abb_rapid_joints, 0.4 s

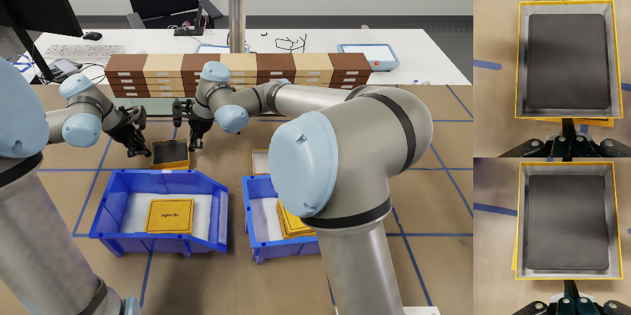R joints 115 -45 75 -126 -71 -73, 598 153 56, -6 33 -94, 99 17 0, 0. L joints -75 -112 -111 -48 71 97, 575 299 56, 5 -34 -94, -99 -16 0, 0. Camera 0 0 759, 62 0 -78, 0 -100 0
T_ROB_R: MoveAbsJ [115.0,-45.3,74.9,-125.9,-71.3,-73.5], vmax, fine, tool0;
T_ROB_R: g_MoveTo 0.0;
T_ROB_L: MoveAbsJ [-75.0,-112.4,-111.4,-48.0,70.5,96.7], vmax, fine, tool0;
T_ROB_L: g_MoveTo 0.0;

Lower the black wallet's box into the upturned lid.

T_ROB_R: MoveAbsJ [114.2,-47.9,75.9,-124.0,-71.2,-74.2], vmax, fine, tool0;
T_ROB_L: MoveAbsJ [-76.3,-110.0,-110.8,-50.6,70.5,95.3], vmax, fine, tool0;
